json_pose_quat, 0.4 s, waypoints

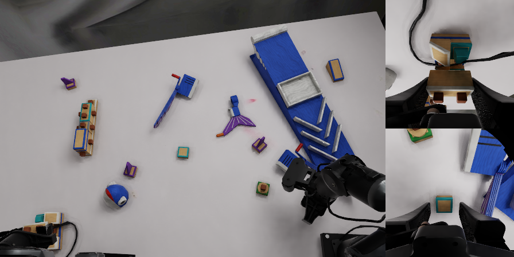R 139 -239 41, 0 1 -100, 79 -61 0, 48. L 116 468 75, 49 2 -87, -3 100 1, 63. Camera -4 -1 843, 42 6 -91, -8 -99 -10
{"right": {"position": [0.139, -0.239, 0.041], "rotation": [0.004, -0.898, -0.440, -0.003], "gripper": 0.048}, "left": {"position": [0.116, 0.468, 0.075], "rotation": [0.256, -0.015, 0.967, 0.008], "gripper": 0.063}}

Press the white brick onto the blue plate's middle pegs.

{"right": {"rotation": [0.004, -0.898, -0.441, -0.002]}, "left": {"position": [0.117, 0.467, 0.070], "rotation": [0.258, -0.018, 0.966, 0.002], "gripper": 0.022}}
